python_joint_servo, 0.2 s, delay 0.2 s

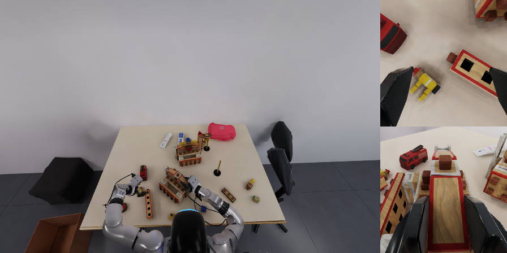R joints -49 -41 34 -19 59 34 -2, 331 33 134, 58 78 -24, 80 -60 0, 31. L joints -84 90 -95 22 -69 17 -52, 295 288 83, 39 -43 -81, -67 -74 7, 76. Camera -61 -8 1004, 70 1 -72, 2 -100 1
right.servo_j([-0.861, -0.720, 0.599, -0.333, 1.023, 0.598, -0.037])
right.gripper.move(0.031)
left.servo_j([-1.465, 1.574, -1.654, 0.393, -1.197, 0.289, -0.900])
left.gripper.move(0.076)

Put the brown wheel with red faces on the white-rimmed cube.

right.servo_j([-0.860, -0.718, 0.596, -0.334, 1.019, 0.586, -0.031])
right.gripper.move(0.000)
left.servo_j([-1.593, 1.463, -1.733, 0.647, -0.961, 0.568, -1.082])
left.gripper.move(0.077)
